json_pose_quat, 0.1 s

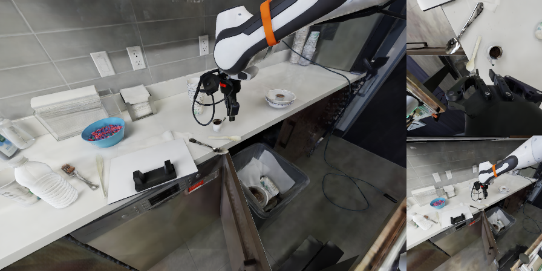R 646 108 100, -3 -7 -100, 91 -41 0, 36. Camera 245 466 451, 67 -37 -65, -52 -85 -5
{"arm": {"position": [0.646, 0.108, 0.100], "rotation": [0.022, 0.838, 0.544, -0.032], "gripper": 0.036}}

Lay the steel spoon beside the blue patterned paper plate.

{"arm": {"position": [0.628, 0.185, 0.101], "rotation": [0.022, 0.929, 0.365, -0.051]}}
